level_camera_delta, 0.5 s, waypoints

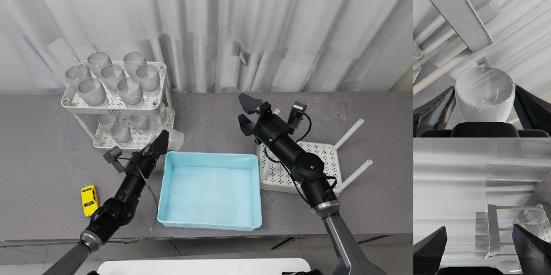R 97 524 413, -57 8 82, 9 100 -4, 81. L -138 617 378, 37 -3 93, 51 -83 -23, 70. Camera 852, 0 85 52, 100 0 0

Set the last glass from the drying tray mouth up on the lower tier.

R484436506515500508501 L398598516499488606490
